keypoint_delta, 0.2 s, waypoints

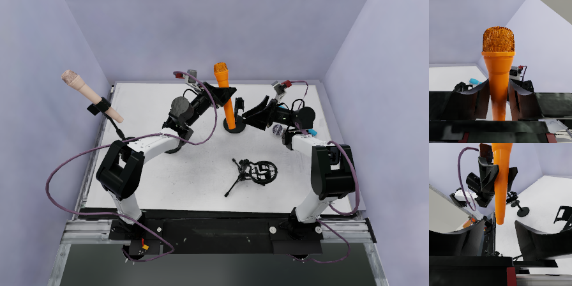R 118 678 502, -97 -15 20, 6 63 78, 73. L 55 612 575, 69 -32 65, 30 -68 -66, 34. Camera 966, 0 87 50, 100 0 0

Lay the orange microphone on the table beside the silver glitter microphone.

R500500500500497497500502504 L501501501486525526506478481
